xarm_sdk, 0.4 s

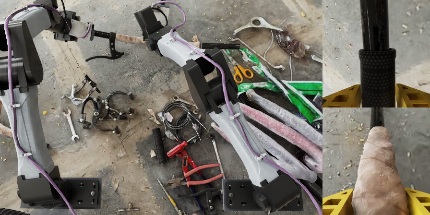R 579 21 66, 65 -3 -76, -12 -99 -7, 46. L 565 321 90, 39 -16 -91, -89 19 -42, 32. Camera 54 5 921, 25 0 -97, 1 -100 0
right.set_servo_cartesian([578.6, 20.6, 66.5, -174.7, -40.2, -10.5])
right.set_gripper_position(419)
left.set_servo_cartesian([565.5, 321.3, 90.3, -155.3, -3.6, -103.9])
left.set_gripper_position(296)

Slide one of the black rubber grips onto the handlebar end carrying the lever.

right.set_servo_cartesian([575.7, 19.6, 64.6, -174.7, -39.1, -10.6])
right.set_gripper_position(0)
left.set_servo_cartesian([560.9, 275.8, 81.3, -155.3, -3.8, -102.6])
left.set_gripper_position(263)
